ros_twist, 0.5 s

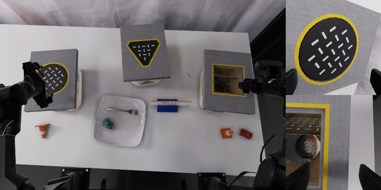R 401 -423 179, 34 -2 -94, -7 -100 0, 69. L 375 394 228, 52 14 -84, 81 24 54, 99. Camera 148 3 859, 29 2 -96, 4 -100 -1

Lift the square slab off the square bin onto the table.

right_twist: {linear: {x: -0.001, y: 0.000, z: -0.029}, angular: {x: 0.00, y: 0.00, z: 0.00}}
right_gripper: {position: 0.069}
left_twist: {linear: {x: 0.000, y: 0.000, z: 0.000}, angular: {x: 0.00, y: 0.00, z: 0.00}}
left_gripper: {position: 0.099}
